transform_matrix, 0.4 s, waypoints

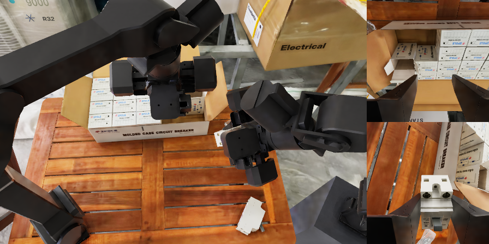R 162 -37 102, 39 45 -80, 83 21 52, 28. L 244 96 177, 35 1 -94, -2 100 0, 44. Camera -111 80 636, 51 -3 -86, -5 -100 1
right matrix: -0.400 0.829 0.392 0.162 0.868 0.206 0.452 -0.037 0.294 0.521 -0.802 0.102; gripper: 0.028
left matrix: -0.938 -0.022 0.346 0.244 -0.020 1.000 0.010 0.096 -0.346 0.003 -0.938 0.177; gripper: 0.044

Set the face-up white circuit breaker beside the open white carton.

right matrix: 0.040 0.933 0.357 0.150 0.573 -0.314 0.757 0.019 0.819 0.174 -0.548 0.100; gripper: 0.022
left matrix: -0.940 -0.020 0.341 0.245 -0.017 1.000 0.010 0.097 -0.341 0.004 -0.940 0.176
